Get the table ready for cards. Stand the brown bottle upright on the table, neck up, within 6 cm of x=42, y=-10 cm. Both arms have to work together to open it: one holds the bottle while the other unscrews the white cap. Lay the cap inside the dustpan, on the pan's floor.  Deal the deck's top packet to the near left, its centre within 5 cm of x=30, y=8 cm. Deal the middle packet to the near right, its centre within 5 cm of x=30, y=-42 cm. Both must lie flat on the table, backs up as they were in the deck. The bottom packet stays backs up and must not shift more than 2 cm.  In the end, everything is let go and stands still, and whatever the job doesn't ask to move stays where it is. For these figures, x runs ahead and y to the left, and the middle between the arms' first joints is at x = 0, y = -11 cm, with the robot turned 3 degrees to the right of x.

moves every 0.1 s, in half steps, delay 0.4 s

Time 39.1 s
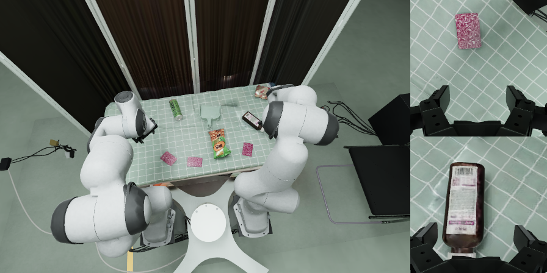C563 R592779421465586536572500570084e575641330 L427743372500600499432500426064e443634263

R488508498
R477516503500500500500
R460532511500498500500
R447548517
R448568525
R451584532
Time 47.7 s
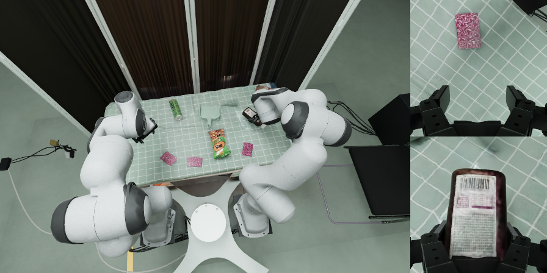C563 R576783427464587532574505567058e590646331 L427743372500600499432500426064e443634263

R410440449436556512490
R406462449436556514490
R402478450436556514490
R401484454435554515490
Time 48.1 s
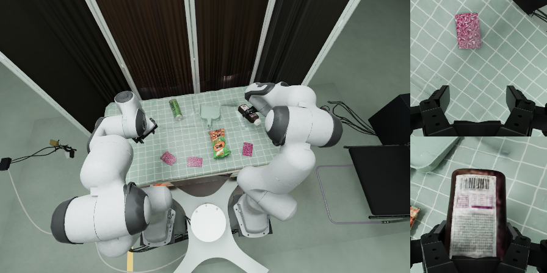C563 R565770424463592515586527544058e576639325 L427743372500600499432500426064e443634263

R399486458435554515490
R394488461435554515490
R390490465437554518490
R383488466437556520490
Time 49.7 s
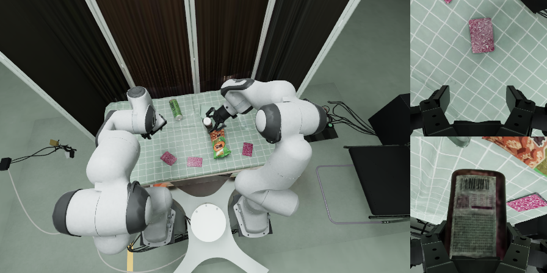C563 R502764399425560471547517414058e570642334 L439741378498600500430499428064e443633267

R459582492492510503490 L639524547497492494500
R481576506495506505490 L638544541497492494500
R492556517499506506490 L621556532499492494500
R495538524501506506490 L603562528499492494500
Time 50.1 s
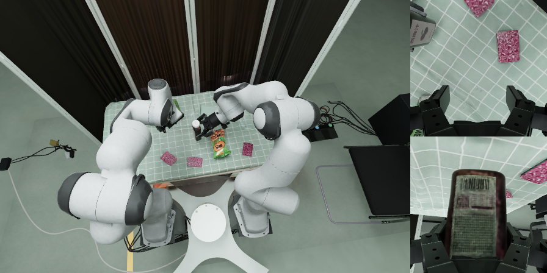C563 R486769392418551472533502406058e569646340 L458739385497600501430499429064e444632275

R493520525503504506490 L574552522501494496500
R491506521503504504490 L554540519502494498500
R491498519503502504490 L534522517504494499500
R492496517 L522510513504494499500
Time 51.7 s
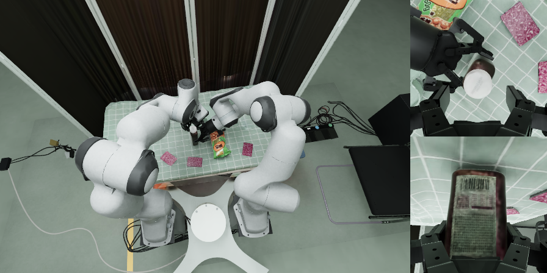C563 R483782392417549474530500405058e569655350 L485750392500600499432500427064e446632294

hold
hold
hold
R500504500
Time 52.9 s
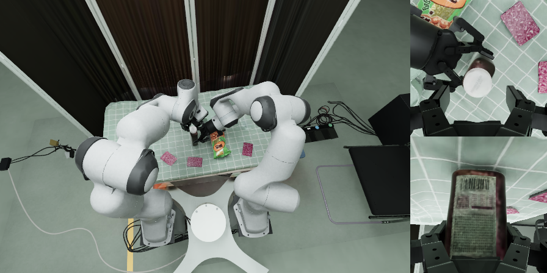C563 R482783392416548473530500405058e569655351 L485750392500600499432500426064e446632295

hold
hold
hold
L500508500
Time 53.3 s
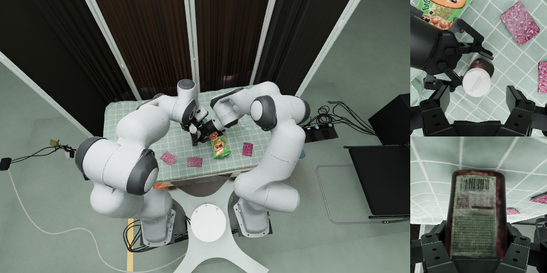C563 R482784392416547473530500405058e570656352 L485750392500600499432500426064e446632295

L500516500
L502534500
L504550501
L506556501
L508556501
L508544503
L508534503
L508520503
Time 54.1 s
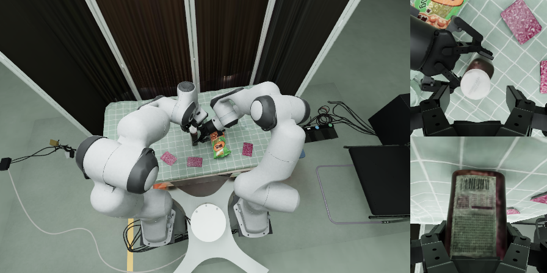C563 R482784392416547473530500405058e570657352 L484754392500600500432500427064e446632296

L508510503
L506506503500494500500
L506504503500494500500
L506504503
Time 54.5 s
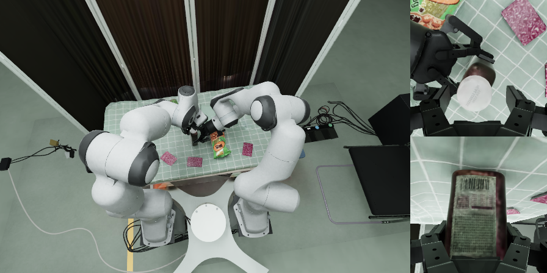C563 R482784392416547473530500405058e570657352 L485760392500600500431500428064e446633300

L506504503
L506504503
L506504503
L506502503
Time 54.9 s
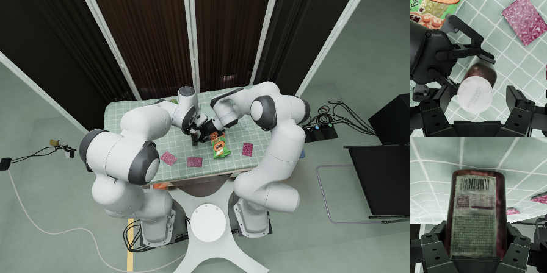C563 R482784392416547473530500405058e570657352 L485761392501600500431500428064e446633301

L504500503
L504498503
L504496503
L502496502
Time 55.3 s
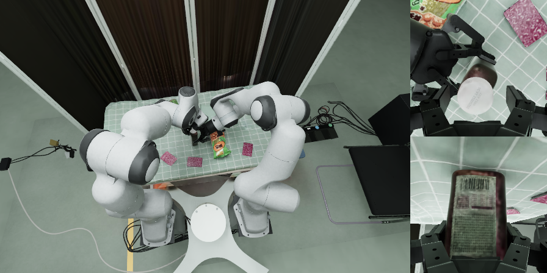C563 R482784392416547473530500405058e570657352 L485761392500600500432500426064e446633302

hold
hold
hold
hold
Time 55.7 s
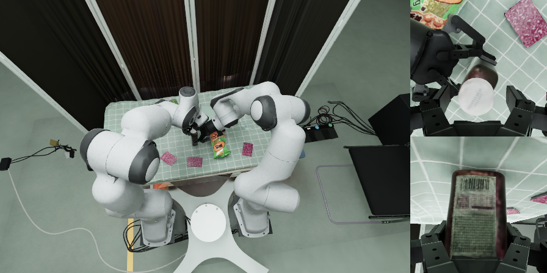C563 R482784392416547473530500405058e570657352 L485761392500600500432500426064e446633302

L498500500500500502460
L498500500500500502460
L498500500500500502460
L498500500500500500460
L498500500500500500460
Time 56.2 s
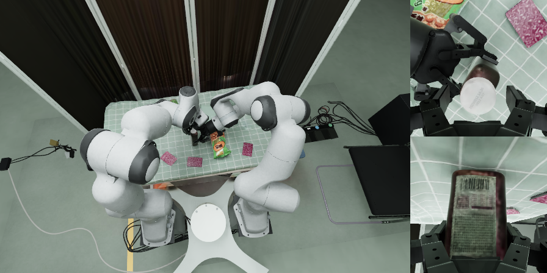C563 R482784392416547473530500405058e570656352 L486761393501600500432500426062e446633302

L498500500500500500462
L498500500500500500462
L498500500500500500462
hold
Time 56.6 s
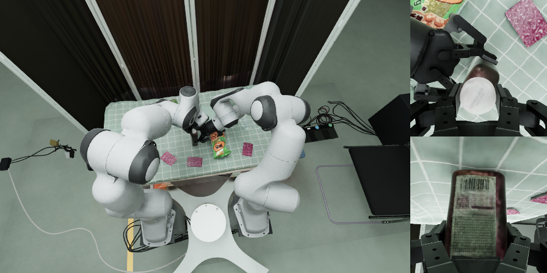C563 R482784392416547473530500405058e570656352 L486761392500600500432500426038e446633302

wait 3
L498500500500486500490
L498500500500472500490
L500500500500444500490
L500500500500422500490
L500500500500402500490
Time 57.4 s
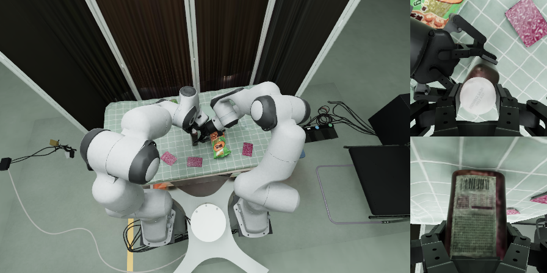C563 R482784392416547473530500405058e570656352 L486761392500600500433500426038e446633302

L500500498500390500490
L500500498500384500490
L500500498500380500490
L500500498500378500490
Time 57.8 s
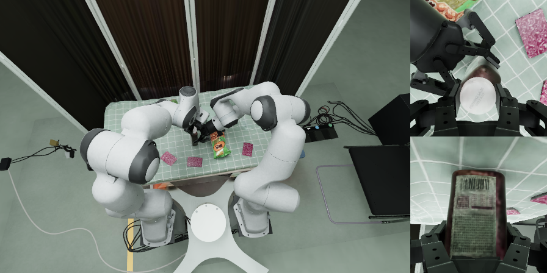C563 R482784392416547473530500405058e570656352 L485761393500600500456500410038e446633302

L500498498500378500490
L500496498500378500490
L501492496500378500490
L501490496498380500490
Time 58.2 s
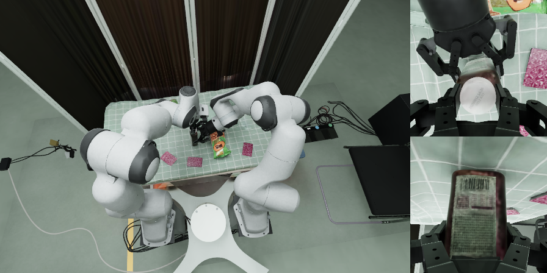C563 R482784392416547473530500405058e570656352 L485761393500600500513500401038e446633302

L501488494498382500490
L503488494500394500490
L503488492500404500490
L503482492500422500490
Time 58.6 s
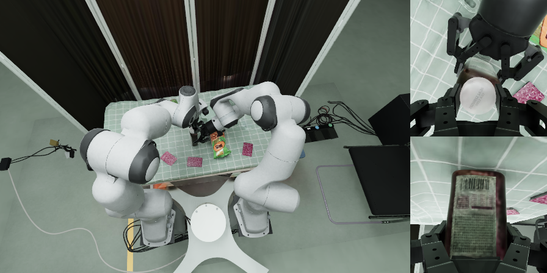C563 R482784392416547473530500405058e570656352 L485760393500600500569500427038e446633302

L503474492500438500490
L503462492500460500490
L503452492500474498490
L503450492500486498490
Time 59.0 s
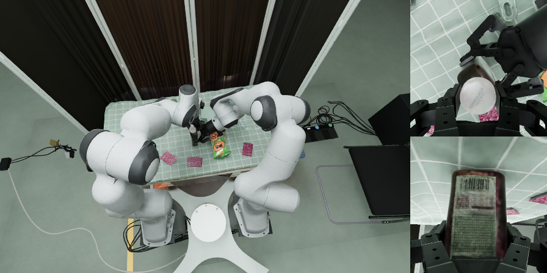C563 R482784392416547473530500405058e570656352 L485759393500600500596500472038e446633301

L503454490500492498490
L504466488
L506476489
L506484489
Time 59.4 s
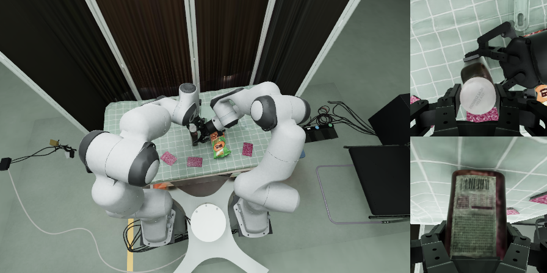C563 R482784392416547473530500405058e570656352 L485756394499600500600501493038e446633300

L508488489
L508488489
L508488489
L505488491
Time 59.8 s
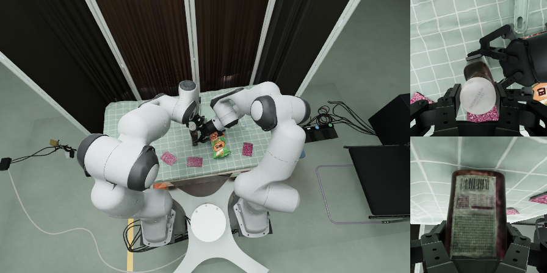C563 R482784392416547473530500405058e570656352 L484753394499600500600501494038e446632297

L503490492
L501494494
L501500496
L501504496
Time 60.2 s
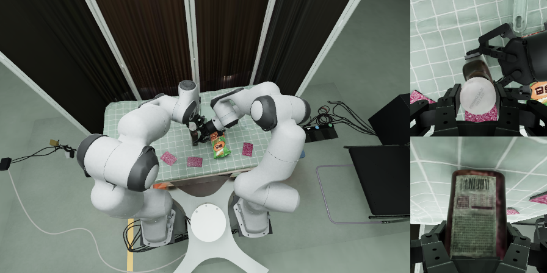C563 R483784392416547473530500405058e570656352 L485752393499600500600500496038e446632297

L501506496
L501506496
L500504498
hold
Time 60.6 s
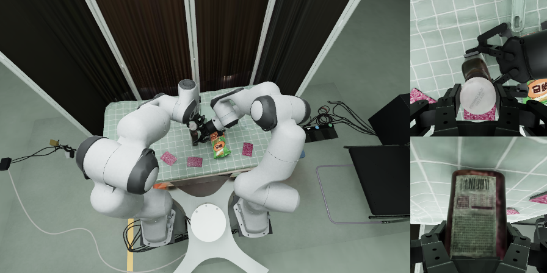C563 R483784392416547473530500405058e570656352 L485751393500600500600500496038e446632295

hold
hold
hold
R498500502500500500527
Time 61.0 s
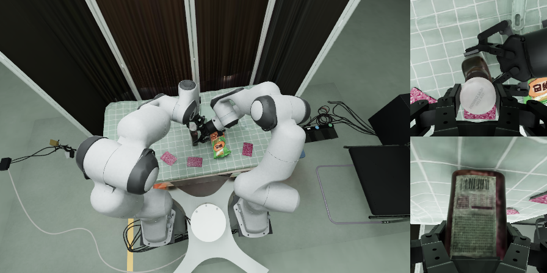C563 R483784392416547473530500405058e570656352 L485751392500600499600500496038e446632295

R498500500500500500527
R498500500500500500527
R498500500500500500521
R498500500500500500512
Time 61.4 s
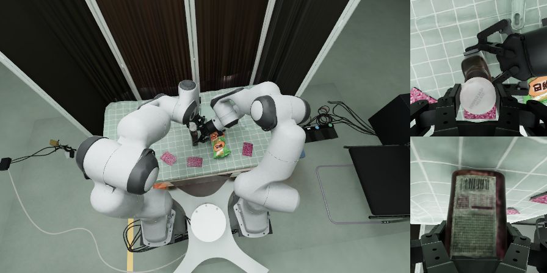C563 R483784392416547473530500405058e570656352 L485751392500600499600500495038e446632295

hold
hold
hold
hold
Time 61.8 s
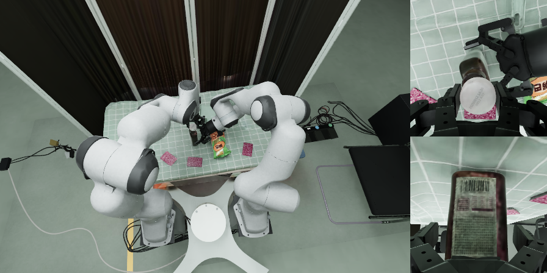C563 R482784392416547473530500405084e570656352 L485751392500600500600500495038e446632295

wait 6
R504498503
R510496503
R521488507 L497494522
R533482510 L496490544
R545474512 L506490588
R551468511 L517494625
R561458512 L535512648496504501490
R569454513 L548532656494502503490
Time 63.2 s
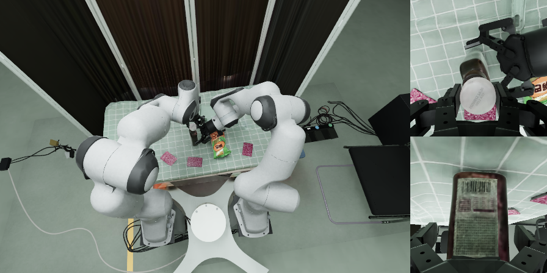C563 R483784393416548473530500405085e570656352 L485751393500600500600500496038e446632296

R587442512 L562550656492500503490
R602432508 L572558653492500503490
R622420492 L578562652493498505490
R634412476 L579560650495498505490
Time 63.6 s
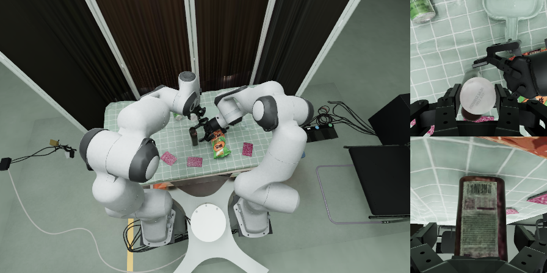C563 R489781396416548474530500405085e572654350 L488748406502600503600498493038e445634305

R638410448 L573570645495498505490
R637412426 L568580640495498505490
R631414409 L552606622497496506490
R629416400 L540628604497494506490
